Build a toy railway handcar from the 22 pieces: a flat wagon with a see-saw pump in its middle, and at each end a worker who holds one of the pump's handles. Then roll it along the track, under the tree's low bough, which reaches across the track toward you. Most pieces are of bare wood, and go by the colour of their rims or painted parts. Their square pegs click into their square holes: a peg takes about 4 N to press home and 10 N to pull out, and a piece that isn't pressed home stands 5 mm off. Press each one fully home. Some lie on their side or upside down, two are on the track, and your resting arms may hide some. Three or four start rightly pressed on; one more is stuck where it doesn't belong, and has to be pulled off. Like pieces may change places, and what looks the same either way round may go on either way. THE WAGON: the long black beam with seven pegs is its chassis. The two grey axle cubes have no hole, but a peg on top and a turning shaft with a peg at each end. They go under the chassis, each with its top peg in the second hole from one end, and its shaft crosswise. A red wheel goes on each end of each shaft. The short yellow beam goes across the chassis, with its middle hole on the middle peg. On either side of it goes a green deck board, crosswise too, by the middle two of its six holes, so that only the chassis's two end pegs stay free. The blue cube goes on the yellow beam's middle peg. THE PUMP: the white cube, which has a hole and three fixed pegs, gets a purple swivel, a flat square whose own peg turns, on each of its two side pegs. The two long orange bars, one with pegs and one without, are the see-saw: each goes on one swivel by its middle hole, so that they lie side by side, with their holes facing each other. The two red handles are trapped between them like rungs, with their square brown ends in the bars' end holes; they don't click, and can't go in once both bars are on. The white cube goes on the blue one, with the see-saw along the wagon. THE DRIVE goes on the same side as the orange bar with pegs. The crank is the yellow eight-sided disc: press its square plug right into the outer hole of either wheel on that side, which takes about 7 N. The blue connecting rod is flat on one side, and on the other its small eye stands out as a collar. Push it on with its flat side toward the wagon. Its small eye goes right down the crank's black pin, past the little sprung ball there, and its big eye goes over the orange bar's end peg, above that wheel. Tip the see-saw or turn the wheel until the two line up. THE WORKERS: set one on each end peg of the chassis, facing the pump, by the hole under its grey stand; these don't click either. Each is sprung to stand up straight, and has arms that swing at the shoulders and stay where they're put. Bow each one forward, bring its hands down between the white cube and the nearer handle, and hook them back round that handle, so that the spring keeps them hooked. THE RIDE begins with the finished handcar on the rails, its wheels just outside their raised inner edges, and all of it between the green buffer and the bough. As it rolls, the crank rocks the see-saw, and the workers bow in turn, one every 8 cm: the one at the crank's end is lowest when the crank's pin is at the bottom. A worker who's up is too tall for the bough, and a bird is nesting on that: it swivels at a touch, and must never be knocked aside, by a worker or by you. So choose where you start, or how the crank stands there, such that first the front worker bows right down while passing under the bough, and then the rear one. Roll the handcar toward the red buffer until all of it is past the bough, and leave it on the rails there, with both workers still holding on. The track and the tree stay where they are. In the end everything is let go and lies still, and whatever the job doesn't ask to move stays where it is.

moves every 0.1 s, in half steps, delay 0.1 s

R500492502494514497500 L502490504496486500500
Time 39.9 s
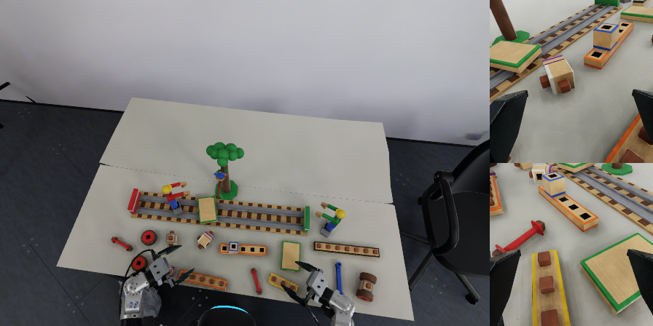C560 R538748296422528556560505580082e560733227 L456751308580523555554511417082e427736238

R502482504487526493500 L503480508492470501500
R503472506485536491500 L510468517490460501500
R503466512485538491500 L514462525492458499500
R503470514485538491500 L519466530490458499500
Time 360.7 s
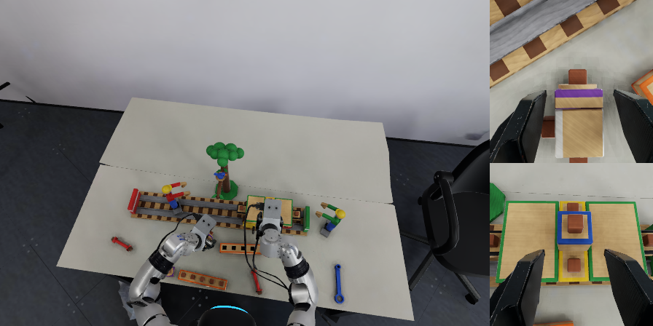C560 R522733340510568573599499488045e544723279 L471763328531587539580499440052e433720281

Le494492501
hold
hold
hold
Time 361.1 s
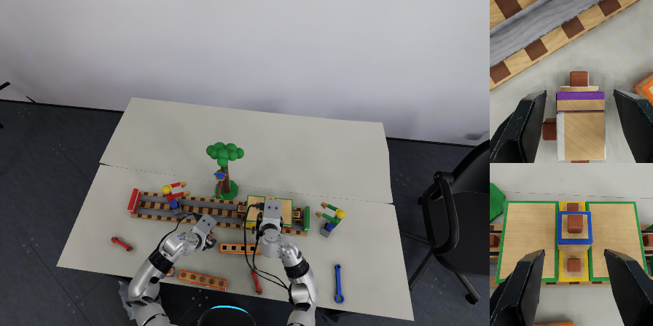C560 R522733340510568573599499488045e544723279 L472763328531587539580499440052e433719281

L498498502
hold
hold
L500498502502500498460
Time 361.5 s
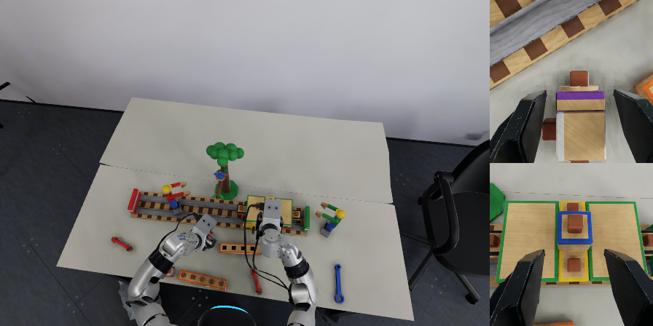C560 R522733340510568573599499488045e544723279 L471763329530587539580499440052e433719281

L498498502502500498460
L498498500500500498462
L498500498500500500470
L500500498500500500470
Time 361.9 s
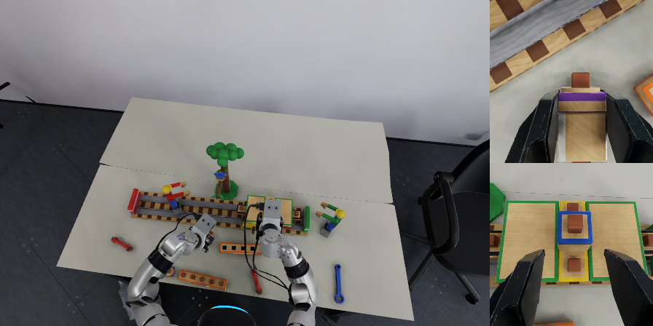C560 R522733340510568573599499488045e544723279 L471762329531586540580499440031e433719281

L500500498500500500470
hold
hold
hold
hold
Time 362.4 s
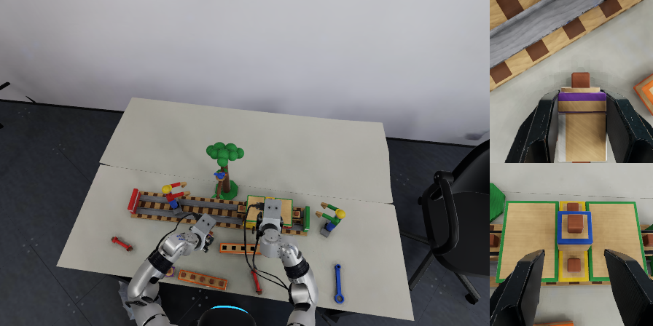C560 R522733340510568573599499488045e544723279 L471763329531586540580499440031e433719281

hold
hold
R497502494513494505506 L500484500
R495502488525488512506 L500466502
R492500475538484514500 L506444499501496490490
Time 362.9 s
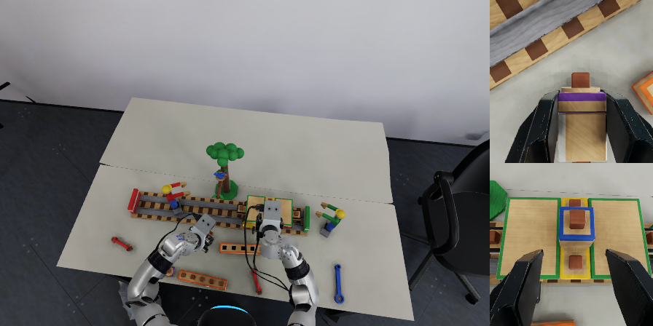C560 R522735339506567574600501490049e545725277 L471761329531586540580498440031e432719281

R489490467544484516500 L514428499504492480490
R484490455546484516500 L524436494505488469490
R481488450546484516500 L529450491506486463490e480504480
R478488444546484516500 L533464491506484459490e479514474
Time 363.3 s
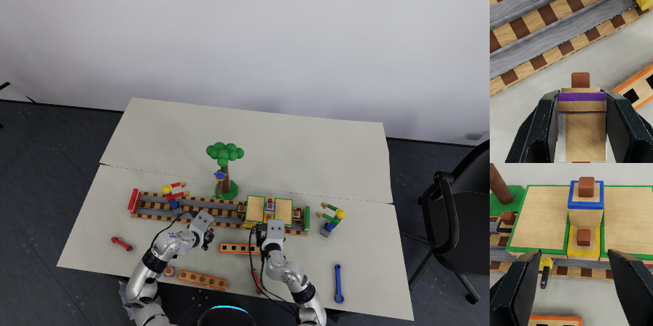C560 R520738331493551586599512501051e550734263 L473752328539582543583490444031e431719280

R476490442546482516500 L540466494508484455490
R474492438546482516500 L544470494508484455490
R474492438548482513500 L542468496510482455490
R472492436548482513500 L542468496510482457490
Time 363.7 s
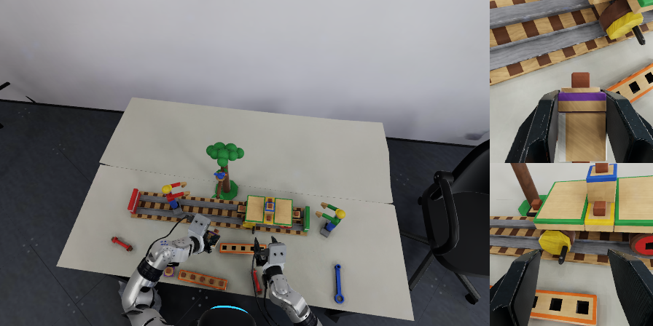C560 R517741319480527594597521515051e553740242 L480747326553568551583469454031e429724274

R472492436548482513500 L540468496510482457490
R470496441546482516500 L540470496510484457490
R466498443544480516500 L538472494510484457490e529556463
R460496466542480516500 L538474494510482459490e537558462
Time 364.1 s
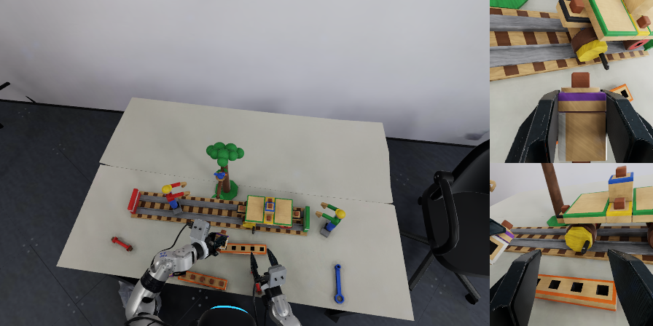C560 R514741310471504596593524528051e551741229 L486744325562553558578452460031e430731269

R454494484542480514500 L534474495510482459490
R465498495525488510500 L532476497510480461490
R481504492510494503500 L535476493510482461490
R491506489 L539478490510484461490
